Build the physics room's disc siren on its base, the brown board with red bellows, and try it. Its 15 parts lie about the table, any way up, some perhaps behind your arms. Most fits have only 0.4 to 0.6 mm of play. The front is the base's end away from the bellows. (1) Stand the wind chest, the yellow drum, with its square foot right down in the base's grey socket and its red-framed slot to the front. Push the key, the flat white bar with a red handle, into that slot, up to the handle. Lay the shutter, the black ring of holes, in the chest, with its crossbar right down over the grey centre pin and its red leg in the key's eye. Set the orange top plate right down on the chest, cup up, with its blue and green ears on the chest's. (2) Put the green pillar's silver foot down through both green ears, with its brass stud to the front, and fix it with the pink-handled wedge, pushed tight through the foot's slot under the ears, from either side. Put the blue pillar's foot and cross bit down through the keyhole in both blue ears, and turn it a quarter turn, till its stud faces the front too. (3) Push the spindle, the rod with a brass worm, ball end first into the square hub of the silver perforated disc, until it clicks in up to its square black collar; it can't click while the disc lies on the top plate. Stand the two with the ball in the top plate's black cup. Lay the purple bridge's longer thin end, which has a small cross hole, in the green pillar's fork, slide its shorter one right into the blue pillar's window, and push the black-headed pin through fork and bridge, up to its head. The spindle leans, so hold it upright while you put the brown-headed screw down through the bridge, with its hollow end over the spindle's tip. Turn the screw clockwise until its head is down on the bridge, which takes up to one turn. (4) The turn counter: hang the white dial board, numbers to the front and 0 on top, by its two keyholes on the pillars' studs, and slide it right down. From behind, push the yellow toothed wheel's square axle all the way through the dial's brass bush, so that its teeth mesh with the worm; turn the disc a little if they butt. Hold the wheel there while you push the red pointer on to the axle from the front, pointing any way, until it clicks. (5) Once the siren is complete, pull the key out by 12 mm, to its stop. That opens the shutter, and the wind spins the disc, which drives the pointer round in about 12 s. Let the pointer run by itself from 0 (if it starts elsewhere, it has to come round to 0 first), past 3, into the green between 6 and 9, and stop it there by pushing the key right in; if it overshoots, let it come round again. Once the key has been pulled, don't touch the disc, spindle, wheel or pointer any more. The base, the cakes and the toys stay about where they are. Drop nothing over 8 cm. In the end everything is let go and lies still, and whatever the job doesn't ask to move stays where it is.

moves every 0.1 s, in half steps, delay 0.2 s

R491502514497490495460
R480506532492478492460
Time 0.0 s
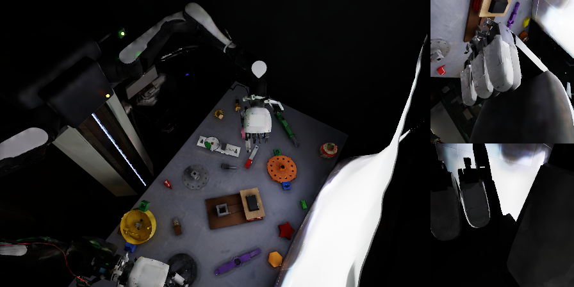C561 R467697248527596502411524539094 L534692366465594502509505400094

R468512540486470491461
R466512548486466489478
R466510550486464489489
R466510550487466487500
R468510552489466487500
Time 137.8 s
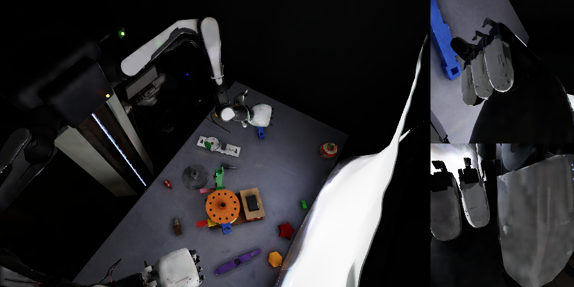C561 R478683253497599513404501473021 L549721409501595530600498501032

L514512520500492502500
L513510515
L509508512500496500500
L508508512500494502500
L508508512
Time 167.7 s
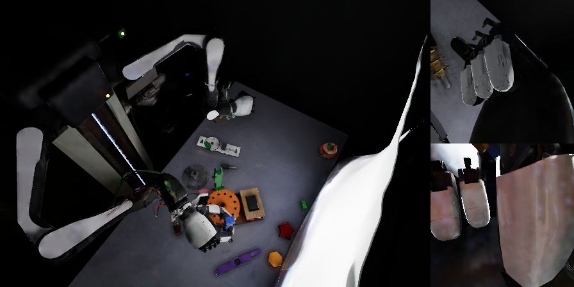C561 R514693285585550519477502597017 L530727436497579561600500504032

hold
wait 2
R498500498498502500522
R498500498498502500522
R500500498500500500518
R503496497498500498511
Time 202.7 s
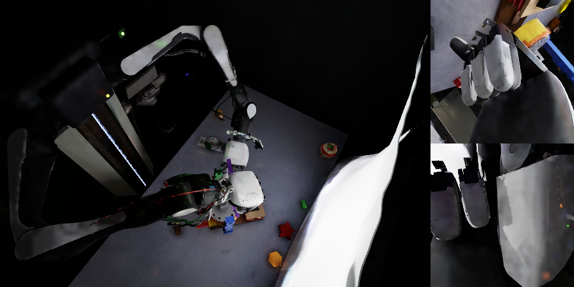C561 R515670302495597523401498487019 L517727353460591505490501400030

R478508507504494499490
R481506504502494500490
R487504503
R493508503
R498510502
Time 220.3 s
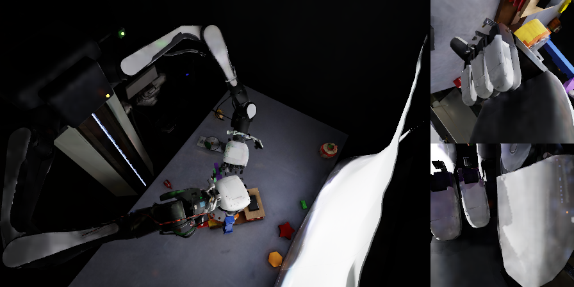C561 R509681303494596527403501476018 L517727353460591505490501400031

R500498502
R499498504500496500490
R500498500
R501500496
R501500494
R501500494
R499500494
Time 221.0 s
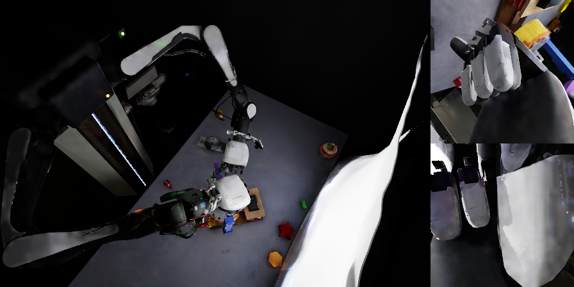C561 R509680303494596527403501474018 L517727353460591505490501400031

R497500495
R497500495
R499498496
R501498496
R503498497
R504500499
R504502499
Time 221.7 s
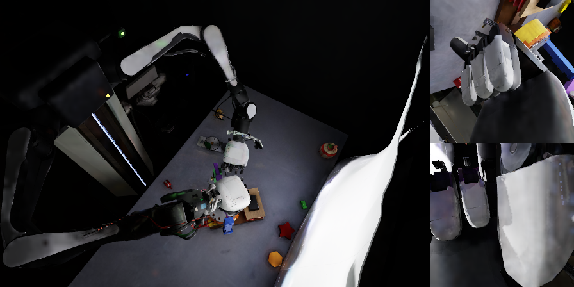C561 R509680303493596527404501474018 L517727353460591505490501400031

R503504497
R501506496
R497504495
R497502497
R497500495
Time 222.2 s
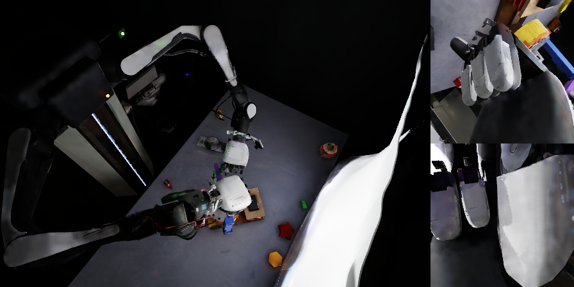C561 R510680303493596527404501473018 L517727353460591505490501400031

R499498496
R502502490
R505504487
R505504489
R502504490
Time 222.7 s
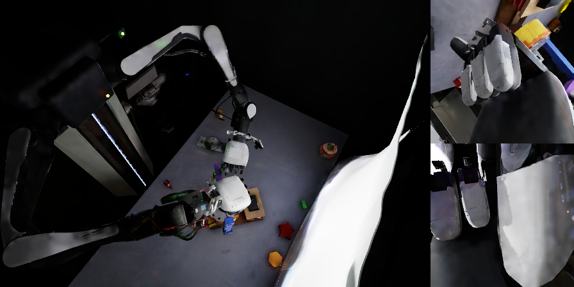C561 R510680302493596528404501473018 L517727353460591505490501400031

R502502492
R501502494
R502502492
R501502494
R501502494
R501502494
R501502494
R501502494
R501502496
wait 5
R497500503
R498500510
R497500514
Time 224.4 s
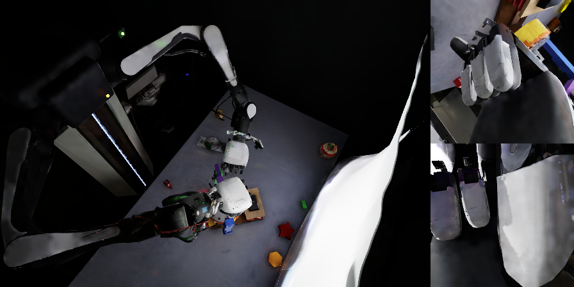C561 R510680301494596527403501474018 L517727353460591505490501400031

R496498519
R496500519
R494502517
R494502515
R495502513
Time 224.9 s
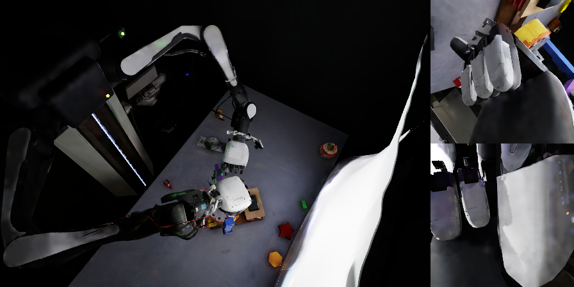C561 R510680302494596526403501474018 L517727353460591505490501400031

R497500512
R497500514
R497500512
R498500510
R499500506
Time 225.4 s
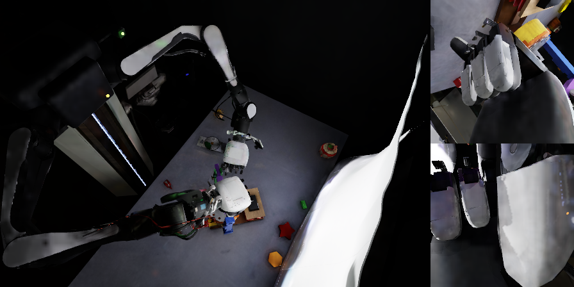C561 R510681303494596527403501474018 L517727353460591505490501400031

R499500506
R499500504
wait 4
R500500502500498500490
R500502508
R501500504
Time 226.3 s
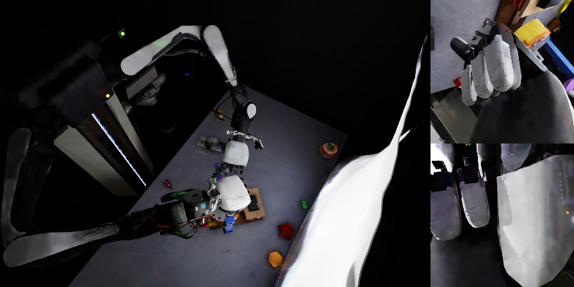C561 R509681303494596527404501474018 L517727353460591505490501400031

R500500500
R501500494
R502500492
R499500494
R499500496
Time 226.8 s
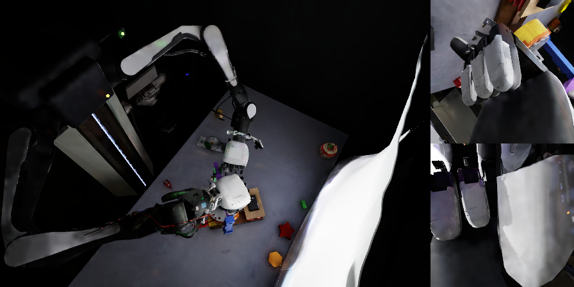C561 R509681304493596527404501473018 L517727353460591505490501400031

R499498496
R499498496
R501498494
R503498497
R505502497
R504502499
R502504498
R500504498
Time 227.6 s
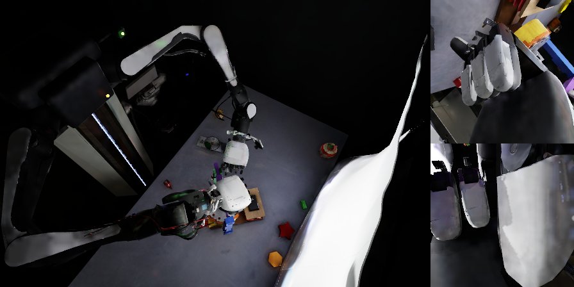C561 R510681303493596528404501473018 L517727353460591505490501400031

R499502496
R497500495
R497498495
R499496496
R502496490
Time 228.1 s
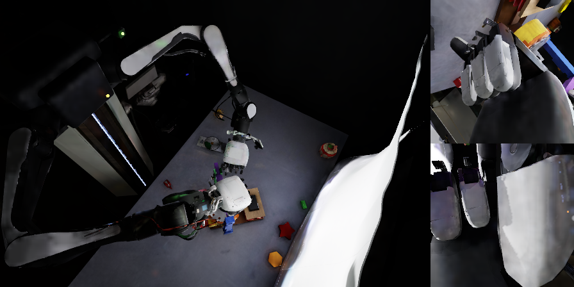C561 R509681303493596528404501473018 L517727353460591505490501400031

R503498486
R503498488
R502500492
R503500495
R501498494
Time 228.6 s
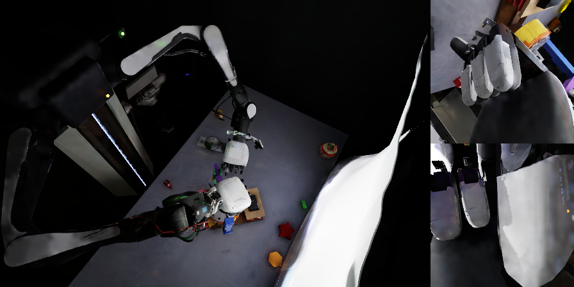C561 R509681302492596528404500473018 L517727353460591505490501400031

R501498494
R501498494
R501500494
R501500494
R501500494
R501500496
R501500496
R501500496
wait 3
R500500502
R498500508
R497500514
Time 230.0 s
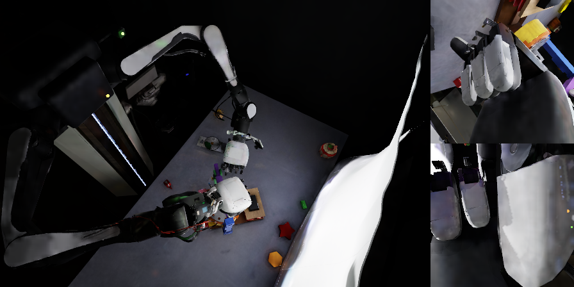C561 R509681302493596528404501473018 L517727353460591505490501400031

R494500517
R494500519
R494500519
R496500518
R496500518
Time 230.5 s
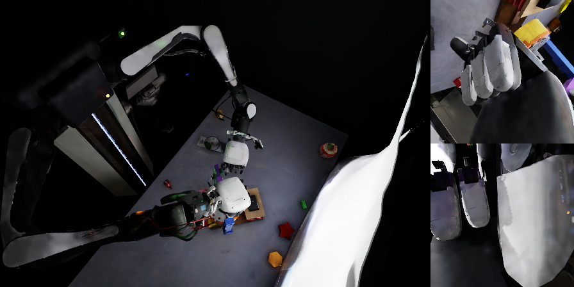C561 R509681302494596526403501474018 L517727353460591505490501400031

R496500518
R496500518
R497500514
R498498510
R498500508
R499500506
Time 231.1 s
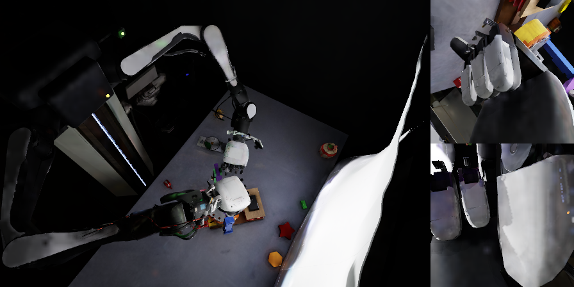C561 R509680303494596527404501473018 L517727353460591505490501400031

R499500504
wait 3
R498500502498498500490
R497500503
R498500500
R499500496
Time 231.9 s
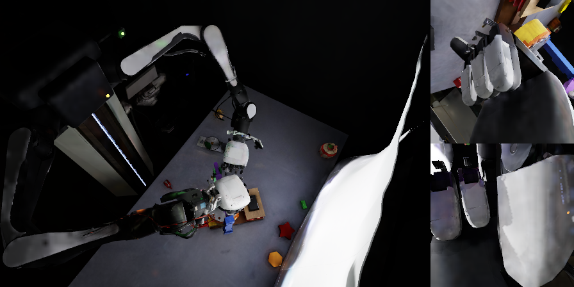C561 R509680304494596527404501473018 L517727353460591505490501400031

R499500494
R500500492
R498500491
R497502493
R497500493
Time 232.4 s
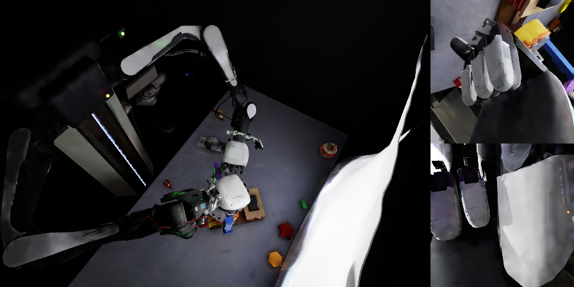C561 R509680303493596527404501472018 L517727353460591505490501400031

R499498494
R501498494
R503498495
R503502495
R503504497
R501504496
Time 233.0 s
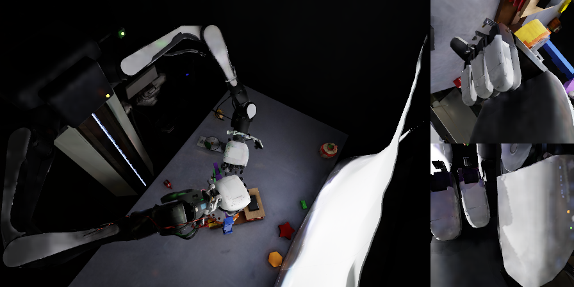C561 R509680303493596527404501472018 L517727353460591505490501400031

R501504496
R497504493
R496502491
R498500491
R500498492
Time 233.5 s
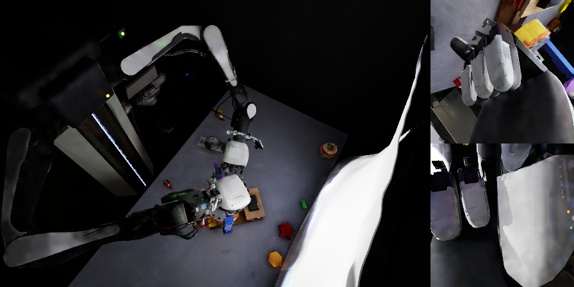C561 R509680303493596527404501472018 L517727353460591505490501400031

R503500488
R506502483
R506502485
R503502488
R502500490
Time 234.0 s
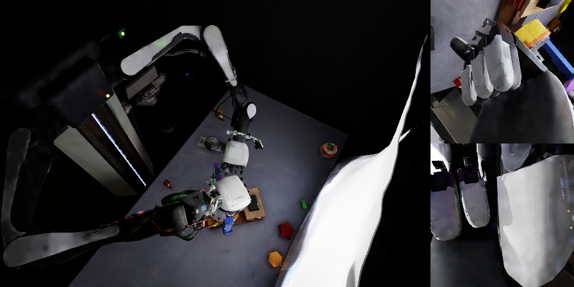C561 R509680303493596528404501472018 L517727353460591505490501400031

R502500490
R502502492
R502502492
R502500492
R501500494
R501500496
R501502496
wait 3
R500500502
R498500508
R495500513
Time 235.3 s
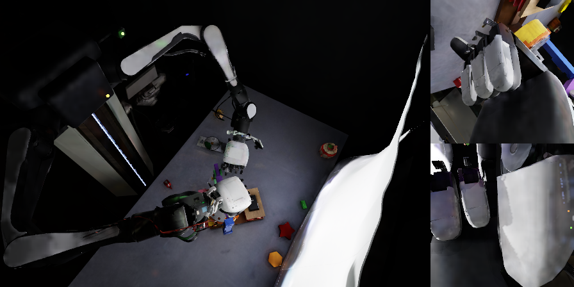C561 R509680302493596527404501472018 L517727353460591505490501400031

R494498517
R496498518
R498500516
R499500514
R499500512
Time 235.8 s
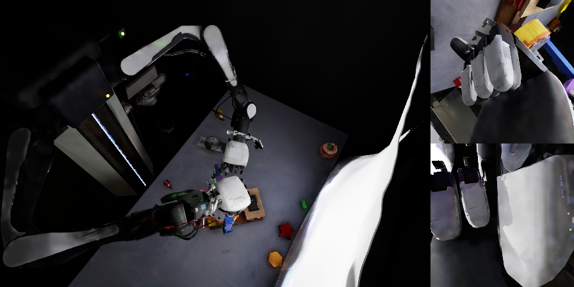C561 R509681302494597525404501473018 L517727353460591505490501400031

R497500512
R497500512
R498500510
R498500508
R499500506
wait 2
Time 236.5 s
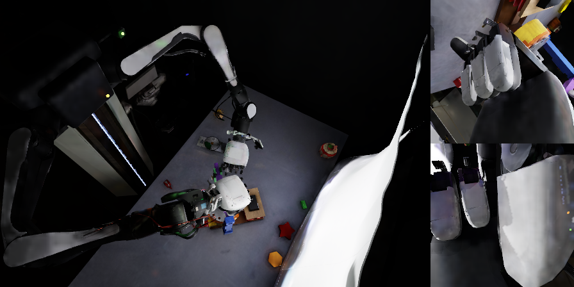C561 R509681303493596526404501472018 L517727353460591505490501400031

hold
R501498504
R501498506500498500490
R502500502
R502500498
R502500492
R502500490
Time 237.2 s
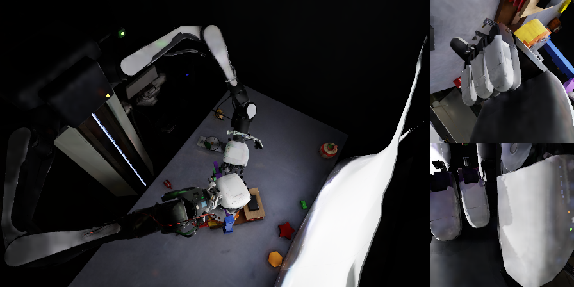C561 R509681304493596526404501471018 L517727353460591505490501400031

R500500492
R500500492
R499498494
R501496494
R502498492
R504498493
R505500495
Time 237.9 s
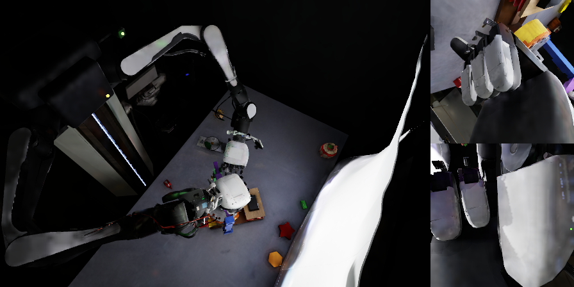C561 R509681304492596527404500471018 L517727353460591505490501400031

R505502495
R503504495
R501504494
R498502491
R498502491
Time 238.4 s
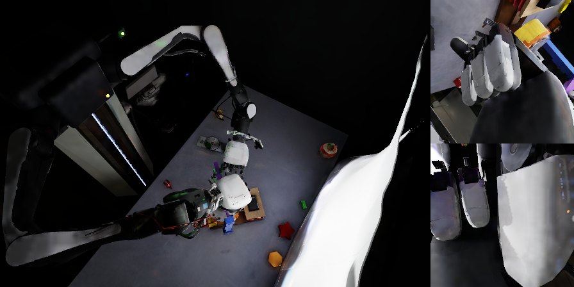C561 R510681304492596527404501471018 L517727353460591505490501400031

R498500491
R500496492
R501496488
R504498482
R504500484
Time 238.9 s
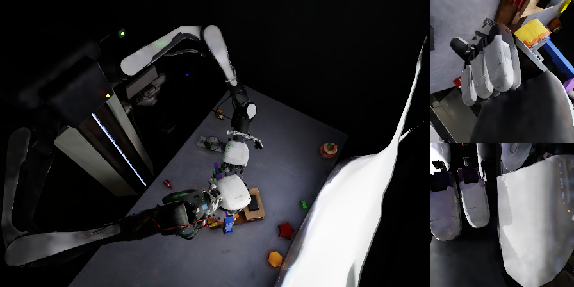C561 R509681303492596527404501471018 L517727353460591505490501400031

R503500488
R502500490
R502500490
R502500492
R502500492
R502500492
R502500492
R501500494
R501500494
R501500494
R501500494
R501500496
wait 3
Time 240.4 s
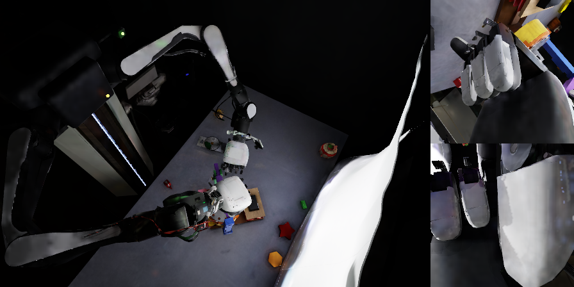C561 R509680302492596527404500471018 L517727353460591505490501400031

R497500503
R498500510
R494500515
R496500518
R494500517
R492500519
R492500519
